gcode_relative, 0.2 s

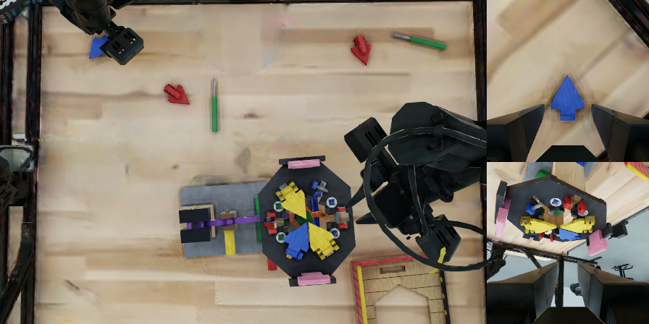R -30 -137 260, -40 58 -71, -83 -56 1, 20. L 280 293 27, -19 17 -97, 67 74 0, 56. Camera 3 -4 870, 5 3 -100, 0 -100 -3

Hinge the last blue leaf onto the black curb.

T1 G91 G1 X0.0 Y0.0 Z0.0 A0.0 B0.0 C0.0 S20.5
T2 G91 G1 X-0.9 Y1.0 Z-4.3 A0.0 B0.0 C0.0 S56.4
